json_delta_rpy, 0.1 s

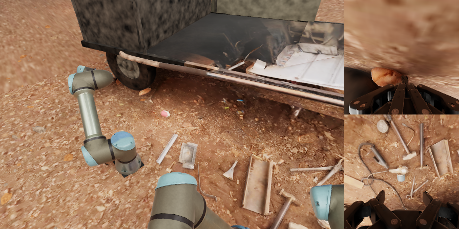R 376 -470 423, 49 -2 -87, 3 100 -1, 88. L 339 1183 21, 82 -6 -57, -5 98 -18, 0. Camera -256 -338 1103, 45 57 -69, 79 -62 0

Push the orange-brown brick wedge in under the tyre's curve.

{"left": {"position": {"x": 0.7, "y": -1.2, "z": -0.1}}}
